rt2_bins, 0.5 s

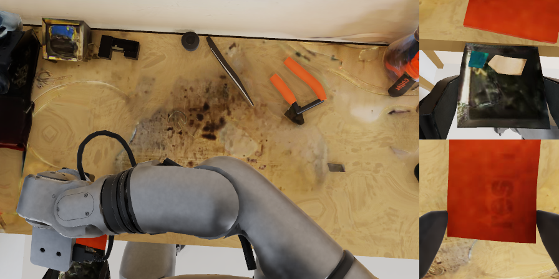R 121 182 57, -8 3 -100, 23 97 1, 76. L 12 205 0, 80 -6 -60, -4 -100 5, 70. Camera 158 -1 699, 7 1 -100, 0 -100 -1

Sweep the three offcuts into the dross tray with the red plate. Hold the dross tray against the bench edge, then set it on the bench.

0 141 107 124 138 170 95 149 128 128 128 128 129 128 164
